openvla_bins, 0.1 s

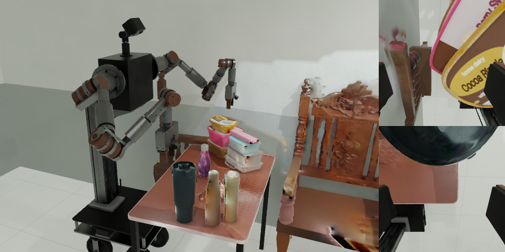R -94 135 1486, 1 93 35, -36 33 -87, 72. L 271 -139 2255, -2 93 36, -33 33 -88, 72. Camera 949, 0 -94 -34

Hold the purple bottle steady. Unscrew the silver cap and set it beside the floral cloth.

128 128 128 128 128 128 254 127 131 125 129 127 128 255
